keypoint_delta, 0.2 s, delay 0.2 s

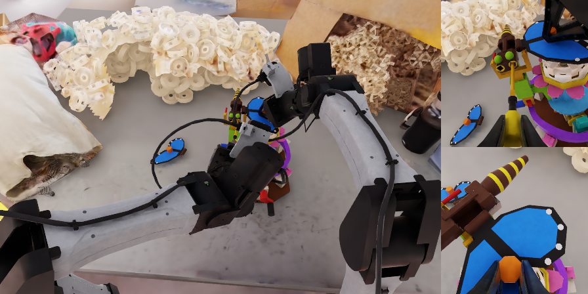R 109 520 529, -47 71 53, 77 4 63, 16. L 34 509 410, 4 35 94, 94 32 -16, 12. Camera 752, 0 78 62, 100 0 0

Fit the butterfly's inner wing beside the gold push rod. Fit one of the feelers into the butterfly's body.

R487499497507499507501499500 L500500500489496502512504498
